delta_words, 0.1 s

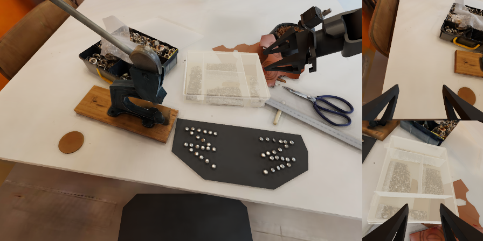R 230 284 347, -77 60 21, 5 -27 96, 46. L -428 204 192, 13 67 73, 99 -1 -17, 64. Base. Camera 383, 0 87 50, 100 0 0

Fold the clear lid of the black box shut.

R left 8 down 2 away 9 tipnear 7 cw 4 tipleft 2 open 2 L tipaway 0 B500500500
